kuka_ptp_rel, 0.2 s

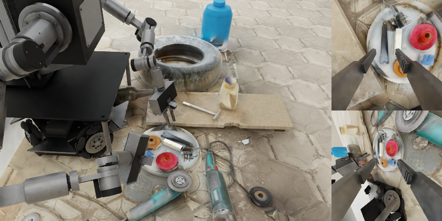R joints 112 -29 -126 -98 100 55 30, 310 -290 201, 25 67 -70, -24 -66 -71, 46. L joints 30 101 11 -72 -46 70 -69, 383 -7 117, 27 -13 -95, -42 -91 1, 40. Camera 418 -939 970, -5 76 -64, 100 7 0

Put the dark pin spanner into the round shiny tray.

END
